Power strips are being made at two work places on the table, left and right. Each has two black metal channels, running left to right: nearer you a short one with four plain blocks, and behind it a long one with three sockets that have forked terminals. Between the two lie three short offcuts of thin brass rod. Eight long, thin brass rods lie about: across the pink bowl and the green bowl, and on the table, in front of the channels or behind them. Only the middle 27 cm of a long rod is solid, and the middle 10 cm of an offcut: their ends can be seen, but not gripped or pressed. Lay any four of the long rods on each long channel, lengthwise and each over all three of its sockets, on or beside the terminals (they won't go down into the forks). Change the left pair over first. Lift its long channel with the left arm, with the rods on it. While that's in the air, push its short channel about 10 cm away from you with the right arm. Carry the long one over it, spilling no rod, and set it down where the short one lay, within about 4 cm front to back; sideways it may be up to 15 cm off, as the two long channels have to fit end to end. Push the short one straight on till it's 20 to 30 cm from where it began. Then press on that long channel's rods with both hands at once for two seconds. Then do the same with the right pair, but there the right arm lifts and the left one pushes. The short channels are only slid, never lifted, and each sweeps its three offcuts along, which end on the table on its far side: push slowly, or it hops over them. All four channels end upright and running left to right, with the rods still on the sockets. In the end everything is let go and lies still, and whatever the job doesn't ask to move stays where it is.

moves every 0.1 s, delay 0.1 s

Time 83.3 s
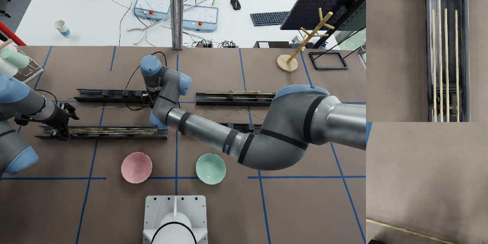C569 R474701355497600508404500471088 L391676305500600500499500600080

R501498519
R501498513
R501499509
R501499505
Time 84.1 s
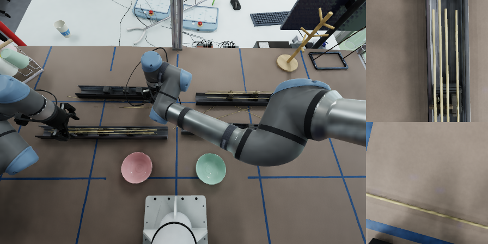C569 R474700360497599509404500471088 L391676305500600500499500600080

hold
hold
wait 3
R500500501 L500500500500500500460
R500500503501500500500 L500500500500500500460
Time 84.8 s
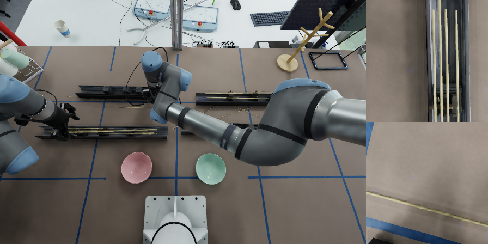C569 R474700361497599510404500471088 L391676305500600500499500600080

R500500507503500501500 L500500500500500500460
R499499512505500501500
R499499515506500502500 L500500500500500500460
R500500518507500502500 L500500500500500500466
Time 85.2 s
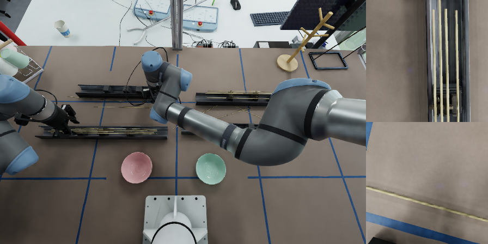C569 R474700362496599512404500471088 L391676305500600500499500600044

R500500519508500502500 L500500500500500500475
R500499520509500502500 L500500500500500500475
R500499518508500502500 L500500506500500500489
R501500515507500502500 L500500512
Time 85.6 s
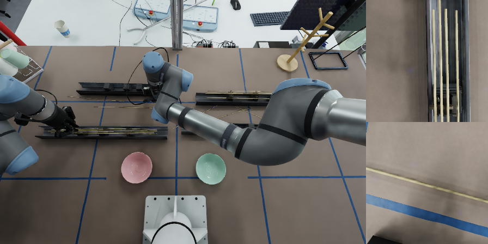C569 R474699367494598518404500471088 L391676305500600500499500600015

R502501510505500501500 L499500529
R503503506 L499500544500501500500
R503501503501496500500 L498501564500503500500
R503499500500493500500 L498501580500504500500
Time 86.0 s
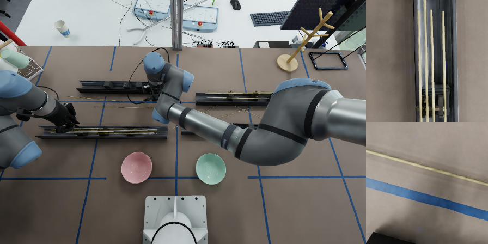C569 R473698370493597523404500470088 L391677311499600500499500600015

R505485495500489500500 L498503591500505500500
R506471492500486500500 L498504598500505500500
R513453477500481500500 L498507595500505500500
R520439464500478500500 L498510590500504500500
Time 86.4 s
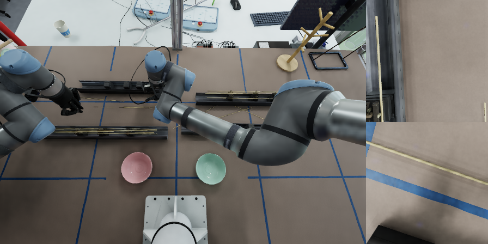C569 R474695369491597523407500463088 L390678331499600500503500600015

R530435448499468500500 L498511576500503500500
R537435435499459500500 L499512565
R544448425499451500500 L500510549
R547460418500445500500 L500508536500502499500
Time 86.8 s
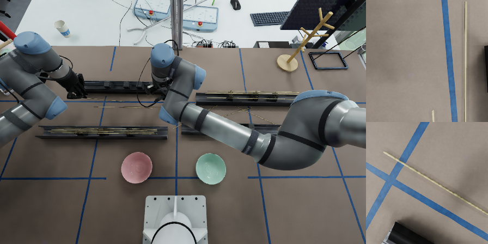C569 R479680359485597520419500441088 L389681350499600500506500600015

R550472413500442500500 L500505523
R551480409500441500500 L501502514
R550486409500444500500 L501500508
R549489411500448500500 L501499504
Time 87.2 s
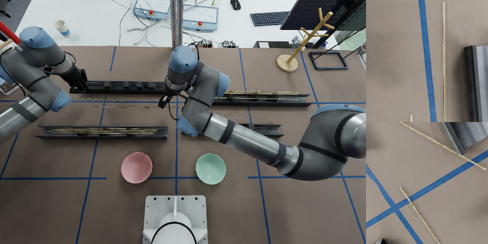C569 R491672340478597511454500411088 L389683357500600500507500600015

R543492422500458500500 L501499502
R538493432500467500500 L501499502
R529495447499477500500
R522497460499484499500
